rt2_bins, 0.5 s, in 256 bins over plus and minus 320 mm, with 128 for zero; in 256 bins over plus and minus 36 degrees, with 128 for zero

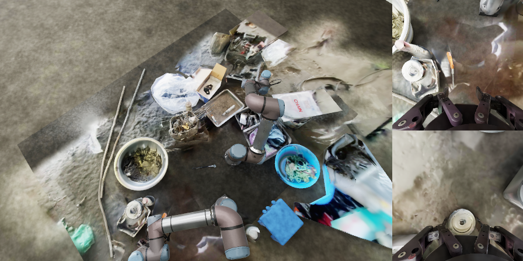R -109 -876 9, 1 0 -100, 22 98 0, 73. L 446 547 273, 0 0 -100, -87 50 0, 75. Camera 227 220 1683, 8 -33 -94, -97 -23 0

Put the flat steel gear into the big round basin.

0 132 141 164 127 128 128 71 128 128 128 128 128 128 37
